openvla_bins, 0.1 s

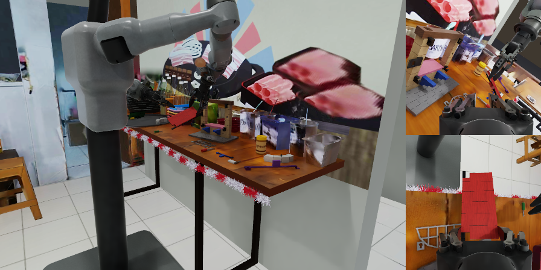R -48 -119 1352, -39 75 54, -54 -66 53, 69. L -162 -156 1433, 84 40 -36, -26 -28 -92, 26. Camera 399, 1 -97 -25

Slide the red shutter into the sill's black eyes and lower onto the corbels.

124 123 132 130 119 110 158 128 128 128 128 128 128 75
